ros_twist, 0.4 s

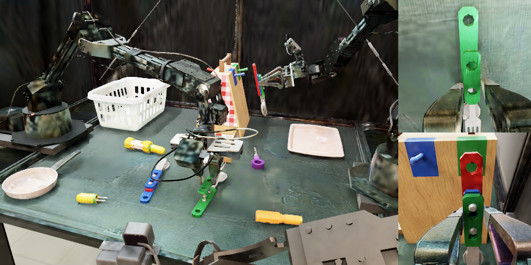R 355 -107 151, -8 97 -24, 100 8 0, 21. L -122 -68 46, 0 -1 -100, 2 100 -1, 19. Camera -727 -251 432, 87 29 -40, 32 -95 0

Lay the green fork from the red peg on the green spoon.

right_twist: {linear: {x: 0.000, y: 0.000, z: 0.000}, angular: {x: 0.00, y: 0.00, z: 0.00}}
right_gripper: {position: 0.000}
left_twist: {linear: {x: 0.001, y: -0.001, z: -0.012}, angular: {x: 0.00, y: 0.00, z: 0.00}}
left_gripper: {position: 0.000}
